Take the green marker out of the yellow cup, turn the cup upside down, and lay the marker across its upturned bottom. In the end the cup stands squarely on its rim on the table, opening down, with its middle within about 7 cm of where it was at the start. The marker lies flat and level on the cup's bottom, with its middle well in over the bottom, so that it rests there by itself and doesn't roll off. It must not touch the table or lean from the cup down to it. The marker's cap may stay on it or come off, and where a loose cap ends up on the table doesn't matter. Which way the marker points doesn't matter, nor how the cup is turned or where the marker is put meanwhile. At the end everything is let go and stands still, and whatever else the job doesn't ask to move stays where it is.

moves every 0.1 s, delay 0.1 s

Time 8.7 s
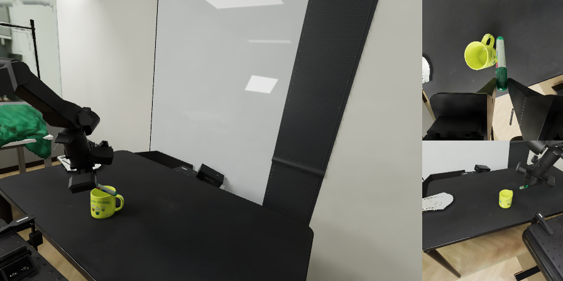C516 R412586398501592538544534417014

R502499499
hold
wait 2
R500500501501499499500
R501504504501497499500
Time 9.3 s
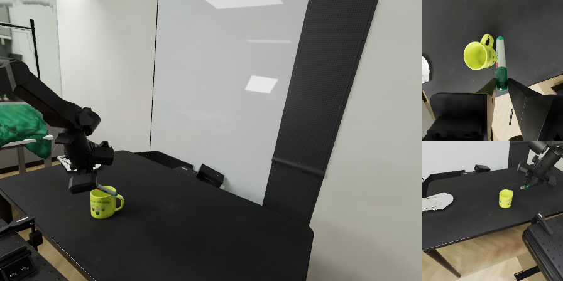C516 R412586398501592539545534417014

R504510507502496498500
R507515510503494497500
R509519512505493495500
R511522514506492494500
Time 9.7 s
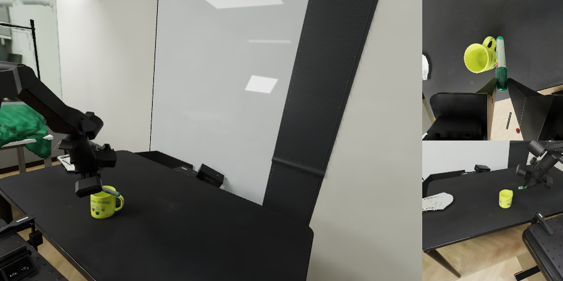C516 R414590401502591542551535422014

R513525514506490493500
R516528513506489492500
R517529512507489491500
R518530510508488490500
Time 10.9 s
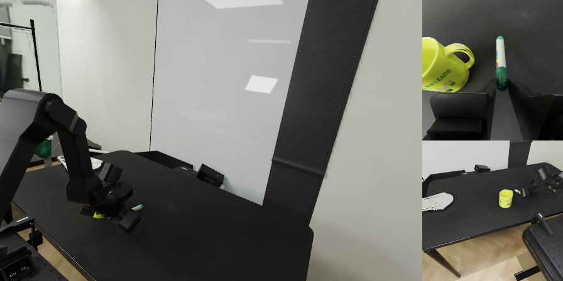C516 R435620407512572568591519464014

R514510491505493487500
R512508491504494489500
R510506491503495490500
R508504492502496492500
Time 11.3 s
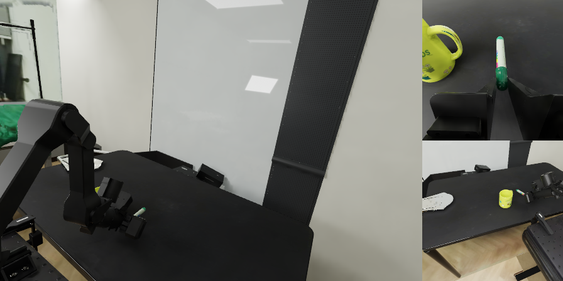C516 R440624403516565574596505474014

R506503493502497494500
R503502496501498496500
hold
hold
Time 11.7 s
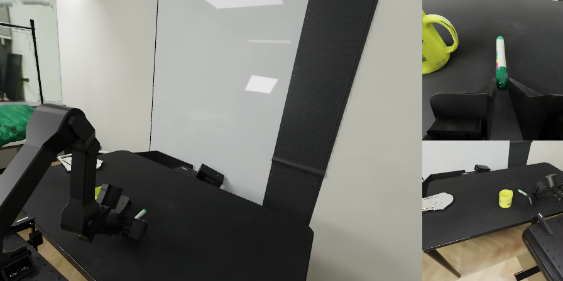C516 R442625401518562576598499478014

hold
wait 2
R500504500
R500507500
R500509500
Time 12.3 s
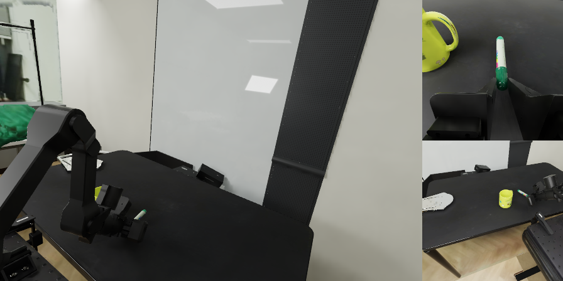C516 R442626401518563576598498478014

R500509500
R500508500
R500507501
R500505501
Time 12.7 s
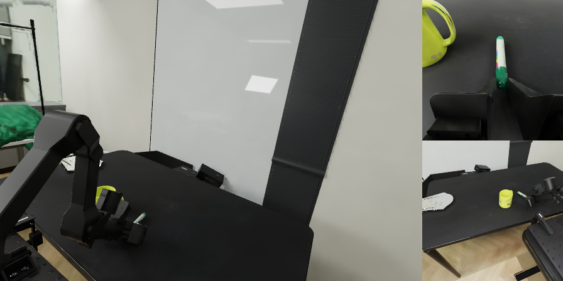C516 R442629400518563576598498478014

R500503501
hold
hold
R500500500500500500519
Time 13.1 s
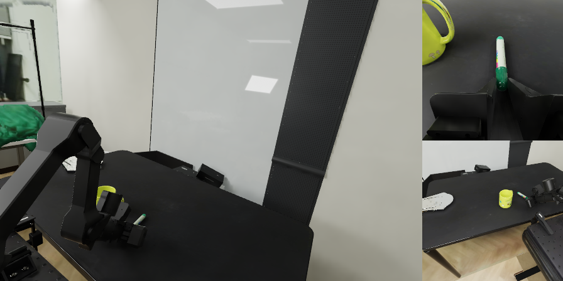C516 R442630401518563576598498478014

R500500500500500500519
R500500500500500500511
hold
hold
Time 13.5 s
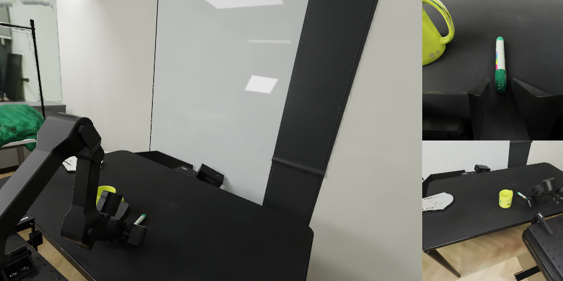C516 R442630401518563576598498478031

hold
hold
R499483502498503505520
R497466504496505510520
R495460507495506513509
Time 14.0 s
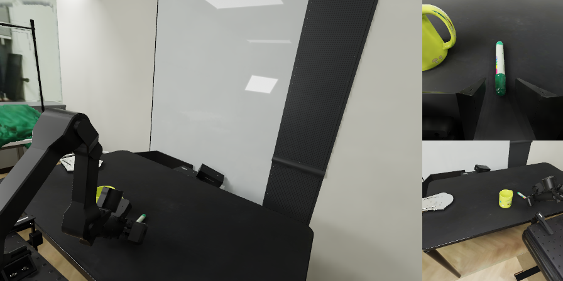C516 R442626401517564574597501476048

R493463509495507513500
R491465512494507513500
R490467514494508513500
R494481509496505508500
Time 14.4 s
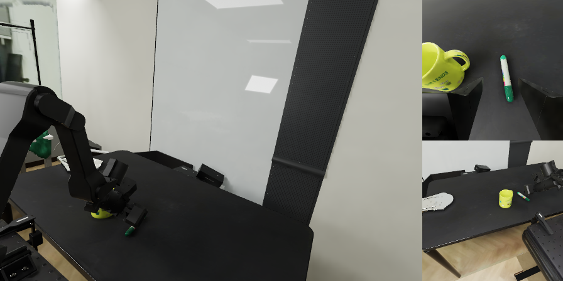C516 R439612406513573567592516465051

R498493503499501503500
hold
hold
hold
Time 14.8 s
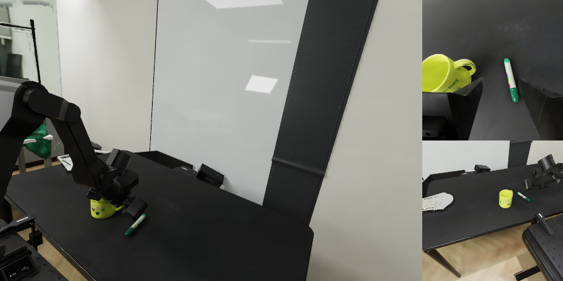C516 R438609407511575566590520462051

hold
R500500501
R499501505499502503500
R498501510497504506500
R498503514495506508500
R497504516494508510500
